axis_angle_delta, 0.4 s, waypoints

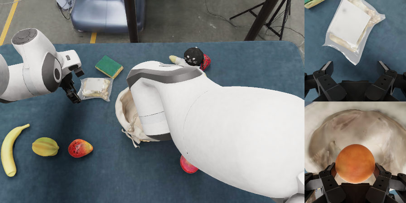R 428 -6 124, 34 42 -84, -77 64 0, 69. L 515 293 61, -1 -8 -100, -88 -48 5, 85. Camera 118 -26 857, 41 2 -91, 1 -100 -1

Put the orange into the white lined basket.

right position: -2.6 -2.6 6.7; rotation: -0.75 0.16 0.64 9.8; gripper: 8.5
left position: 0.0 0.0 0.0; rotation: -0.22 0.78 -0.58 0.1; gripper: 8.5
